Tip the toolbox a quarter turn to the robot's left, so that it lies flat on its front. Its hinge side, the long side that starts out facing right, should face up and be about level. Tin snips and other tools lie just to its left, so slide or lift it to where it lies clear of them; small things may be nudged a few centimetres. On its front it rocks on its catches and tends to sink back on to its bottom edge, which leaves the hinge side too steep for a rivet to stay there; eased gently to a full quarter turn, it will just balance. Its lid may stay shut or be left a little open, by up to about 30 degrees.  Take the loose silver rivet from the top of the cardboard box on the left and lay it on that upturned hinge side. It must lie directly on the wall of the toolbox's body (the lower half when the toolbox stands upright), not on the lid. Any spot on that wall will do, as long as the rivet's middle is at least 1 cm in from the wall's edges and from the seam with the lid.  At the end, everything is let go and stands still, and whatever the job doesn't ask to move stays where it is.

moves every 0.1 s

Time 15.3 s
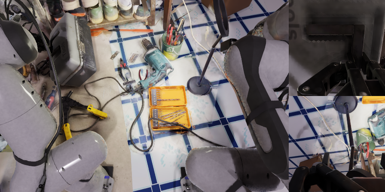C561 R576630364501586551400501501089e558590213 L386695426561578513424562483018e409593329

L449527495499501507490
L450529494498502509490
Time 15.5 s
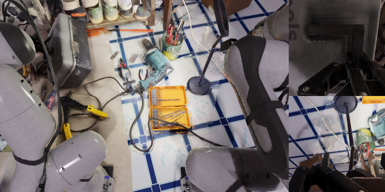C561 R576630364501586551400501501089e558590213 L378696425559580514422560482018e407595329

L462530497498502509490
L472530499498502509490
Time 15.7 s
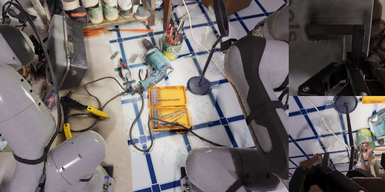C561 R576630364501586551400501501089e558590213 L371698423555583512419556482018e405597330

L484530502498502508490
L492531503498502507490
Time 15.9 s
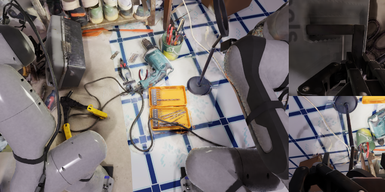C561 R576630364501586551400501501089e558590213 L369698423553584512418554482018e405597330

L504530506499502506490
L514531507499501505490
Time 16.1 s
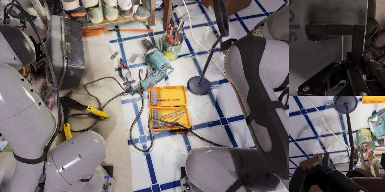C561 R576630364501586551400501501089e558590213 L369699424552585511417553482018e406597330

L528531509499501504490
L540531509498500503490
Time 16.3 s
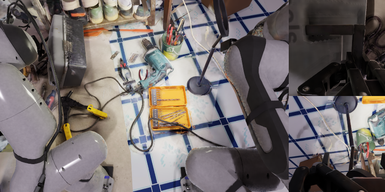C561 R576630364501586551400501501089e558590213 L372700425550586511416552483018e407597331

L550528508
L556525507
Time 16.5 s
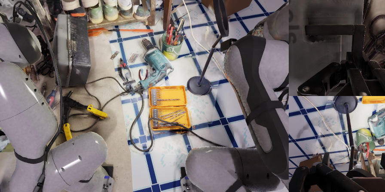C561 R576630364501586551400501501089e558590213 L378702428550586510415551484019e410596332

L552521505
L545518502
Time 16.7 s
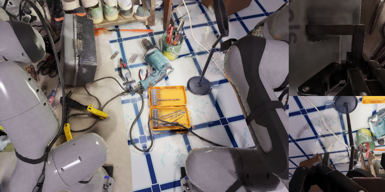C561 R576630364501586551400501501089e558590213 L383703429549586509415550484019e412595333

L530516499
L518516497
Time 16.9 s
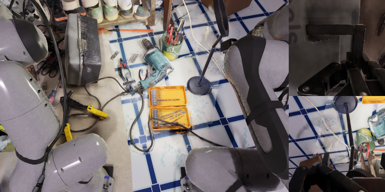C561 R576630364501586551400501501089e558590213 L389703430549587509415550484018e414594333

L505517495
L498518494
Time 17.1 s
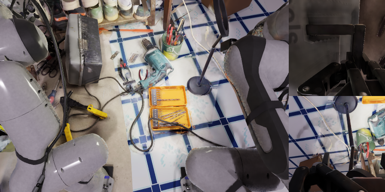C561 R576630364501586551400501501089e558590213 L389704429549587509415550484018e414593333

L492521494
L488523493
